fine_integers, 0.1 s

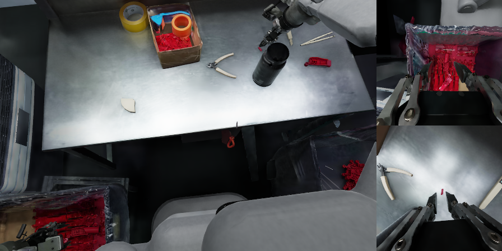R 658 -260 46, 19 19 -96, 67 -74 -2, 25. L 49 511 -88, 14 -28 -95, -99 -6 -12, 56. Camera 112 81 849, 30 -3 -95, -10 -100 0
65841,-26020,4580,-28055,-10773,-3793,2475,4908,51141,-8783,21673,-20759,4480,5555

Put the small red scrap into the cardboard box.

65839,-26551,3930,-28169,-10936,-3675,2402,4899,51137,-8779,21665,-20769,4479,5596
